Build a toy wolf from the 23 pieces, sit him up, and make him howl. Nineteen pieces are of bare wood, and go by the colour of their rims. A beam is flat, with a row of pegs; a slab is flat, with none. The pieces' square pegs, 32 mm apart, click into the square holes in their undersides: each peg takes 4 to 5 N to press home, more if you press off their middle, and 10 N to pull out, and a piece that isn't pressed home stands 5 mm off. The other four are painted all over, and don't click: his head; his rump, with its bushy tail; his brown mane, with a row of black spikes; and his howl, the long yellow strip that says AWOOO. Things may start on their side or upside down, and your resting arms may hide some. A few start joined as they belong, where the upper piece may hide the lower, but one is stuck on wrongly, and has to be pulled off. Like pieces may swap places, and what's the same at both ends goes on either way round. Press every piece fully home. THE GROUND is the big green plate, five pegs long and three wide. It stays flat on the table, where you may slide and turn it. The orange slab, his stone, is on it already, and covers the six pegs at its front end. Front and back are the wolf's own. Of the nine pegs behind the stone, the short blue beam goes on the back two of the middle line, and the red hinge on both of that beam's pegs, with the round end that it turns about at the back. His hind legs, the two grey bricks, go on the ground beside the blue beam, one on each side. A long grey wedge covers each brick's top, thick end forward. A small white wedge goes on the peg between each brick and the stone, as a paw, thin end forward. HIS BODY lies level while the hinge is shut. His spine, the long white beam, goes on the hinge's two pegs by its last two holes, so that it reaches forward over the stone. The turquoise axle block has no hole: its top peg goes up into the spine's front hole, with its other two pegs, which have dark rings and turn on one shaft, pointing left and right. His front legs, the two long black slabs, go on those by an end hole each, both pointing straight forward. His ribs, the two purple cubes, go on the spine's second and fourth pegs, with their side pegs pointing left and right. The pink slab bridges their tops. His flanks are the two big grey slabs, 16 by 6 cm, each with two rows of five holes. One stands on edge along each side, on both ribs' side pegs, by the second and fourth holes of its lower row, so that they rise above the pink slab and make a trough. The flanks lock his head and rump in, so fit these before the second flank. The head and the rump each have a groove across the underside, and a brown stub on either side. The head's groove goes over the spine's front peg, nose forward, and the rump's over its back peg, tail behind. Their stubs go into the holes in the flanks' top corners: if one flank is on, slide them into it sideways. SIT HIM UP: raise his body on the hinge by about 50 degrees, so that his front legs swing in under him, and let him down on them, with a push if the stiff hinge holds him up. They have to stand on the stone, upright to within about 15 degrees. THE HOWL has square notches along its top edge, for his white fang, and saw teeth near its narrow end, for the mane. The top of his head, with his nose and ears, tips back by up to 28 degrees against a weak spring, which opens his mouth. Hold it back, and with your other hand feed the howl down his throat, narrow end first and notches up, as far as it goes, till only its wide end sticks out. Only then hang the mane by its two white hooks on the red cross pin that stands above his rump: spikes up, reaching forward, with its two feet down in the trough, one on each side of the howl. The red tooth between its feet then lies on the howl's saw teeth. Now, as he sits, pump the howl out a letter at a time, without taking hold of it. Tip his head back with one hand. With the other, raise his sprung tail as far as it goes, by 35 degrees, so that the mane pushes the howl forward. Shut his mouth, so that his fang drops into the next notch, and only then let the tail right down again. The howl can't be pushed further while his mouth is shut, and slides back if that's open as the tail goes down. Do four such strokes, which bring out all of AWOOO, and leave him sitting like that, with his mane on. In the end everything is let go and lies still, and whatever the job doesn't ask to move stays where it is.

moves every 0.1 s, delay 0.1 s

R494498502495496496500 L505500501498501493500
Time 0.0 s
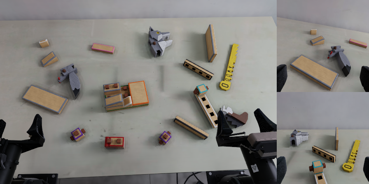C564 R569632294491516598600502508100 L418639290492528596598487512100

R488496504490492492500 L510499502495501485500
R482494507487488488500 L514499503493501480500
R480491508486487486500 L517496504492501477500
R479492509487486486495 L518496505491501477500
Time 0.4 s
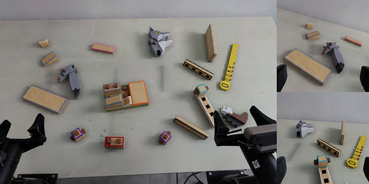C564 R565631295484528595599497517100 L420640291497534594596475512100

R478494510487485486495 L518496505490500477500
R476496511488484486485 L518497505490499477493
R476496511488483486487 L519497505489499477493
R474497511489482487482 L519498505488498478488
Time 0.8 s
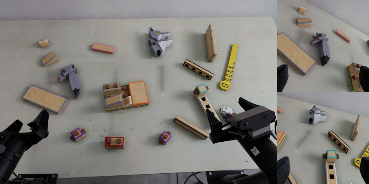C564 R558630298475545586593486534088 L426640292507544590587453516095

R472498511489481489487 L519498505488497479491
R469500512490481490481 L520499505487496479487
R469501512490481490486 L521499505487495480491
R468503512490481490480 L522499506486494481487
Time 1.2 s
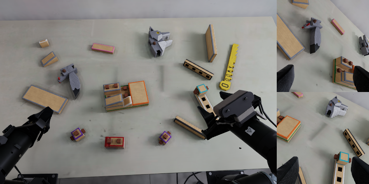C564 R549630301465560572582481554065 L432640293517553583573437525079

R467504511491480490485 L522500506486494483490
R465506509491479491489 L521501506485492484486
R464507508491479492494 L520502506485492484490
R462509507491479493500 L520503506484491485486
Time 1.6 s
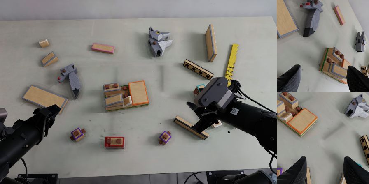C564 R539632305459571557566480573046 L439641294524562574557429541061

R461511507492478493500 L522503506484492486490
R460513505492478494500 L523504505483491486494
R459515504492477494500 L523505505482490486500
R458516502492477495500 L523506505482489487500
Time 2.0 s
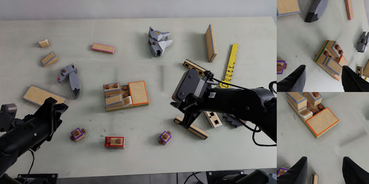C564 R527637307454580538545484588045 L445642296528571565541430558049

R457518501492477496500 L524507505482489488500
R471512499495484498500 L517505504487492492500
R471513498495485498500 L515505504487492493500
R467516497495483498500 L517506504486492493500
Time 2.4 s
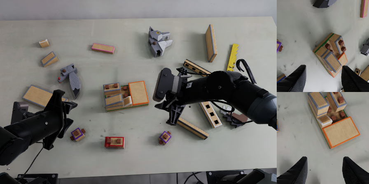C564 R515643308451585520523491597045 L452645298530578555525438575049

R472513497495485499500 L515505504488493495500
R471516495495485499500 L515506504487492495500
R468519494494483500500 L516507505486491494500
R470517494495485500500 L514506505487493495500
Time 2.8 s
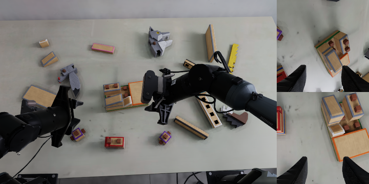C564 R506649307451587507506496600045 L456647299530584546515449584049

R472522494496488500500 L514505505487493495500
R472527494497491500500 L513507507486492495500
R472530495498493501500 L513505508487492495500
R480519499500496501500 L515506512484491493500
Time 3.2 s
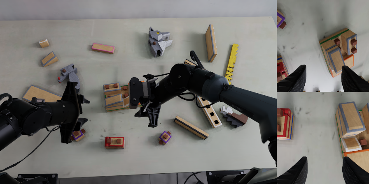C564 R499657305452587496496502600045 L460649300531588537508459591049

R487508502501498502500 L517506515482491492500
R493500503 L520506518480491490500
R495499503 L522505520480492489500
R495499503 L524506522481493487500
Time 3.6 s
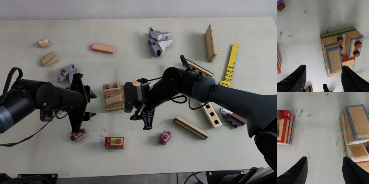C564 R496661304451587495493502600045 L466651306536591523494478597049

R496499503 L523506522483493487500
R496499503 L517504516488495490500
R496499503 L514508510492498493500
R496499503 L513511506495499495500
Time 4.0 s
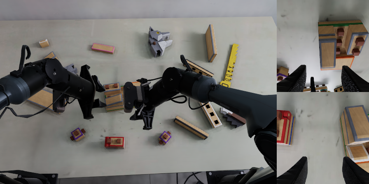C564 R496661304451587495493502600045 L472653313546588511485495599049

R496499503 L512513504496500497500
R497499502 L511511505498499498500
R498500501 L509508506
L510507507500499498500
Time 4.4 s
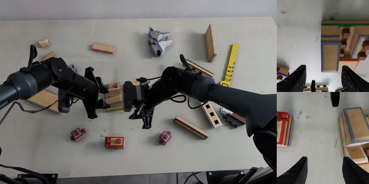C564 R495660305450587495493502600045 L475657313547588508484500599049

L509507506
L509507506
L509506506500500498500
L508504505
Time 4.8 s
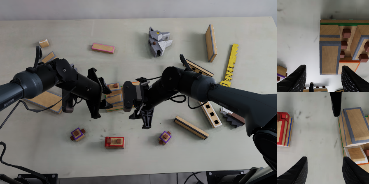C564 R495660305450587495493501600045 L476659314548587507484501599049

L506502505
L505501504
L504500504
L503500504
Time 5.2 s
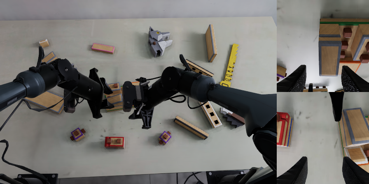C564 R495660305450587495493501600045 L477660314549587507484501599049

L503500504
L503500503
L503500503
L503500503
L503500503
L503500504
L503500503
L502500502
L502500501
L502500501
L502500501
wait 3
